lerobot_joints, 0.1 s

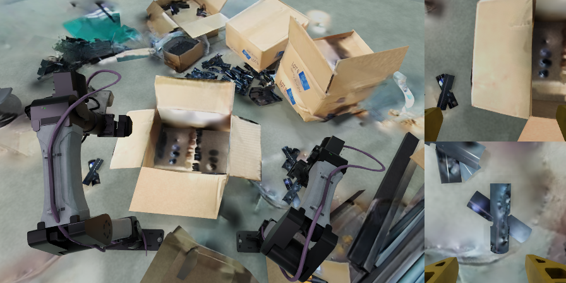R joints -34 71 53 -61 -1 4, 192 -358 126, 17 -10 -98, -61 -79 -2, 55. L joints 13 79 98 -83 5 11, 280 279 306, 45 1 -89, 2 -100 -1, 94. Camera -90 -34 869, 51 0 -86, 2 -100 1
{"right_j1.pos": -34.1, "right_j2.pos": 70.6, "right_j3.pos": 52.9, "right_j4.pos": -61.0, "right_j5.pos": -0.8, "right_j6.pos": 3.5, "right_grip.pos": 58, "left_j1.pos": 12.9, "left_j2.pos": 78.6, "left_j3.pos": 98.1, "left_j4.pos": -83.3, "left_j5.pos": 5.0, "left_j6.pos": 10.8, "left_grip.pos": 100}

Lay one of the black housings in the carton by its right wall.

{"right_j1.pos": -34.2, "right_j2.pos": 72.6, "right_j3.pos": 49.9, "right_j4.pos": -56.8, "right_j5.pos": -0.1, "right_j6.pos": 4.3, "right_grip.pos": 57, "left_j1.pos": 12.9, "left_j2.pos": 78.6, "left_j3.pos": 98.1, "left_j4.pos": -83.3, "left_j5.pos": 5.0, "left_j6.pos": 10.8, "left_grip.pos": 100}
